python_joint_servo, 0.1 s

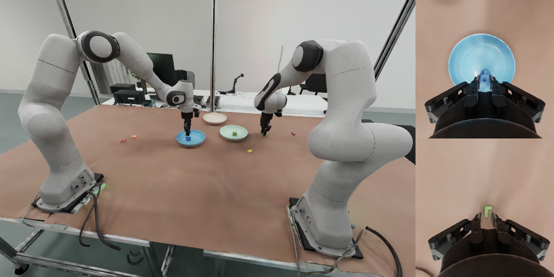R joints 9 39 2 -106 -3 145 42, 626 -399 34, 0 -1 -100, -96 -28 0, 26. L joints -34 34 -8 -109 7 142 -5, 475 110 68, 0 0 -100, -100 -8 0, 22. Camera -470 -168 625, 84 13 -53, 16 -99 0
right.servo_j([0.165, 0.688, 0.042, -1.843, -0.050, 2.525, 0.739])
right.gripper.move(0.026)
left.servo_j([-0.589, 0.596, -0.132, -1.895, 0.124, 2.476, -0.092])
left.gripper.move(0.022)

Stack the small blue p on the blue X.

right.servo_j([0.167, 0.707, 0.038, -1.835, -0.049, 2.537, 0.748])
left.servo_j([-0.591, 0.617, -0.130, -1.886, 0.129, 2.493, -0.097])
left.gripper.move(0.000)
